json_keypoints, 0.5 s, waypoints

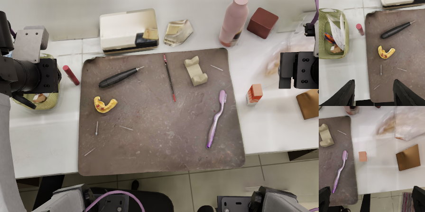R 275 -275 310, 46 -1 -89, -1 -100 1, 90. L 272 274 297, 43 -1 -90, 1 -100 1, 42. Camera -3 -5 861, 34 5 -94, 2 -100 -5
{"right": {"points": [220.7, -273.4, 417.2, 275.9, -219.7, 310.1, 275.0, -329.3, 310.8]}, "left": {"points": [220.7, 275.4, 405.2, 272.4, 243.4, 297.3, 271.9, 305.4, 296.5]}}

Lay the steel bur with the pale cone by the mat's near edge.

{"left": {"points": [235.6, 243.9, 231.8, 248.6, 217.0, 112.6, 248.2, 270.1, 112.4]}}
